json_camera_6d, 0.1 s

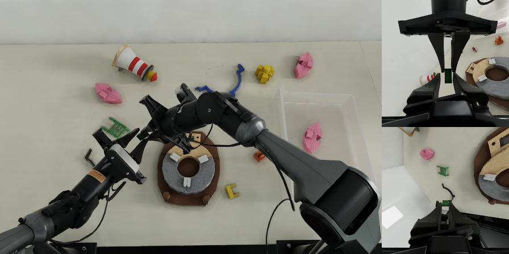R -100 13 693, -68 24 69, 59 74 33, 15. L -127 26 700, 50 -64 58, 58 75 32, 26. Camera 834, 0 -42 -91
{"right": {"position": [-0.100, 0.013, 0.693], "rotation": [0.436, -0.632, 0.641, 0.590, 0.738, 0.326], "gripper": 0.015}, "left": {"position": [-0.127, 0.026, 0.700], "rotation": [0.643, -0.176, -0.745, 0.579, 0.749, 0.322], "gripper": 0.026}}

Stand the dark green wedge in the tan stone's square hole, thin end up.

{"right": {"position": [-0.100, 0.013, 0.691], "rotation": [0.442, -0.626, 0.643, 0.583, 0.745, 0.325], "gripper": 0.005}, "left": {"position": [-0.132, 0.032, 0.698], "rotation": [0.649, -0.180, -0.739, 0.575, 0.752, 0.322], "gripper": 0.027}}
